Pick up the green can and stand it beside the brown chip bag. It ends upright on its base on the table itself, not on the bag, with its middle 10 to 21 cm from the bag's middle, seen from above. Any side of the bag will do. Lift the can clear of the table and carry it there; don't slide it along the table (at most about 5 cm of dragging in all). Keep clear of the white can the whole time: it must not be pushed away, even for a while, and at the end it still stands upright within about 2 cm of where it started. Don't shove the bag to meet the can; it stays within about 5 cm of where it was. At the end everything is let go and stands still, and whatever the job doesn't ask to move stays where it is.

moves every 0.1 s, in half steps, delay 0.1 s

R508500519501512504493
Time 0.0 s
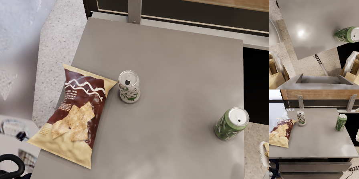C562 R558645267483594530456520412161e544610161

R515498540505524509492
R518502550506530511488
R520502549505532512491
R518500547506534513488
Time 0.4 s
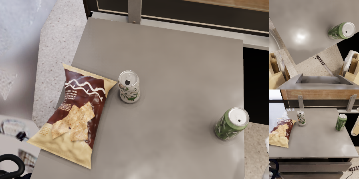C562 R560645274483592536440520423149e545611165

R518502547506534513491
R517502543505534512488
R517502543505534512491
R516500541506534513488
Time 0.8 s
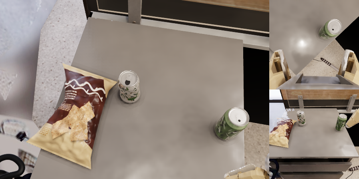C562 R564645283485588544420515442134e546611169

R516500541506534513492
R517502543506532513492
R516504544506532513495
R517508543505532512500
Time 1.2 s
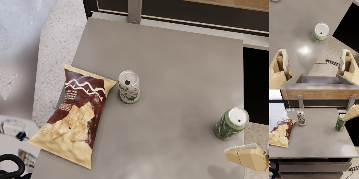C562 R568645292489585552407508465122e547612172

R514508538505526509500
R511508532502520506500
R508508525501514504500
R504508523501508504500
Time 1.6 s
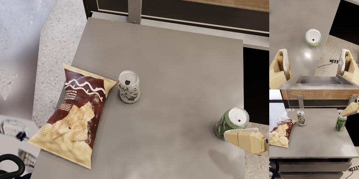C562 R571646299493583555401503483121e548613175

R504508517503506503500
R504506515501506502500
R503506510498506501500
R502506512501504502500
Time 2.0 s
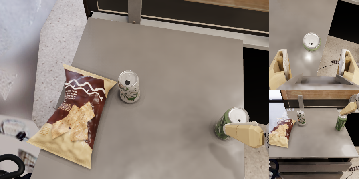C562 R571647302494582557401501488121e549613177

R503506510501504502500
R505506509
R503506510500504500500
R502502506
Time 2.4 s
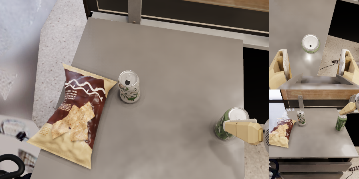C562 R572648304495582557400501491121e549613179

hold
hold
hold
R496520511
R491540520501500502500
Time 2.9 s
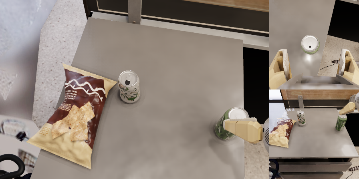C562 R572649304496582557400501492121e549613179

R488556526
R492562525
R494562524
R496560524498498501500
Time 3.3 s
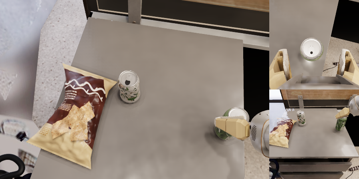C562 R570659310495581558400500492121e550614182

R498550523
R498544520
R499532514
R498526510
